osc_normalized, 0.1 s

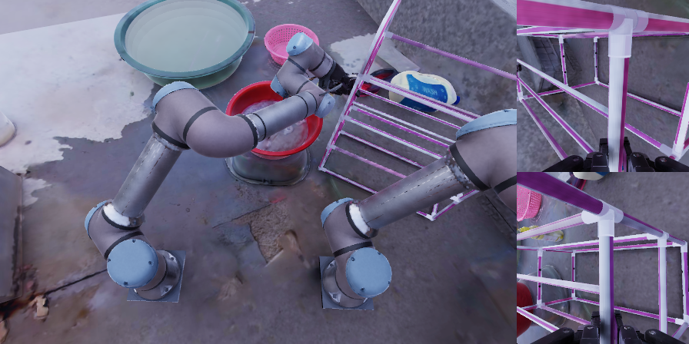R 394 -808 375, 30 57 -77, -37 -67 -64, 17. L 635 -358 372, -4 -79 -61, 29 58 -76, 17. Camera -123 -11 1128, 48 0 -88, 3 -100 2

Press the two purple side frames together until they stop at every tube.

[0.000, 0.000, 0.000, 0.000, 0.000, 0.000, 1.00, 0.000, 0.000, 0.000, 0.000, 0.000, 0.000, 1.00]
